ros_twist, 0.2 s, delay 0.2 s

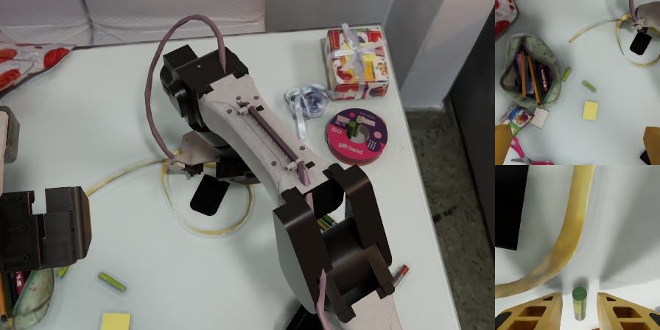R 463 -21 17, 8 -35 -93, 99 -8 12, 23. L 272 228 301, 44 0 -90, 0 -100 0, 94. Camera 60 32 786, 46 -4 -89, -9 -100 0

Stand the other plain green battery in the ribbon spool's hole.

right_twist: {linear: {x: 0.001, y: -0.001, z: 0.000}, angular: {x: 0.00, y: 0.00, z: 0.00}}
right_gripper: {position: 0.024}
left_twist: {linear: {x: 0.000, y: 0.000, z: 0.000}, angular: {x: 0.00, y: 0.00, z: 0.00}}
left_gripper: {position: 0.094}
